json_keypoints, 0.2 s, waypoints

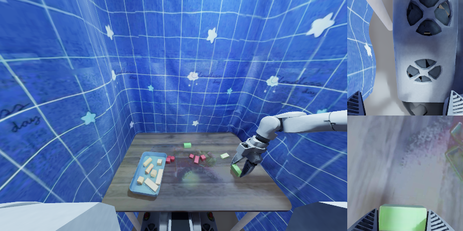R 237 -359 61, -6 23 -97, 97 22 0, 66. L -89 241 -283, 7 2 -100, 1 -100 -2, 119. Base. Camera -121 23 648, 87 1 -49, 0 -100 -1
{"right": {"points": [243.9, -386.5, 177.6, 195.5, -368.2, 61.1, 278.9, -349.1, 60.9]}, "left": {"points": [-97.5, 238.4, -163.5, -88.4, 171.4, -284.6, -89.3, 310.5, -281.7]}, "base": [0.0, 0.0, 0.000]}

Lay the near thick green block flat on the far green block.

{"right": {"points": [251.1, -379.7, 196.2, 211.6, -359.1, 79.5, 279.0, -344.1, 79.8]}, "left": {"points": [-97.5, 238.2, -163.5, -88.3, 171.4, -284.8, -89.4, 310.5, -281.6]}}
